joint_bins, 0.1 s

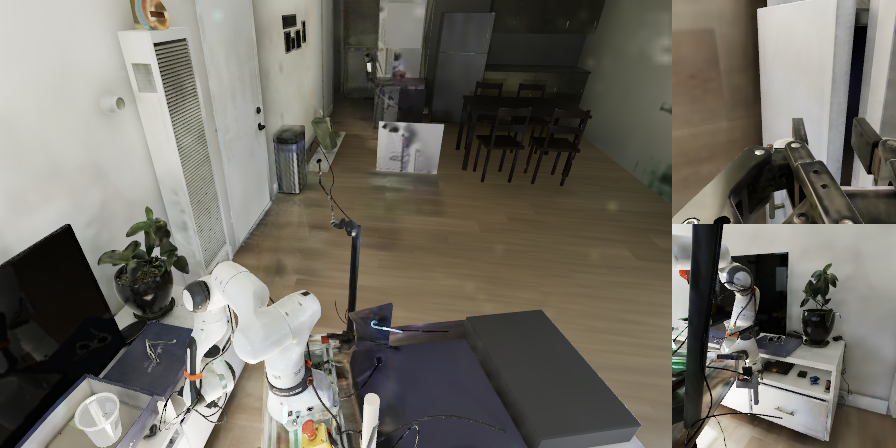R joints -53 86 11 -107 0 210 56, 383 -284 319, 31 -10 -95, 89 -31 33, 36. Camera -61 712 1743, -11 -85 -52, -99 13 0

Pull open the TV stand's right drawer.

128 128 128 128 128 128 128 104
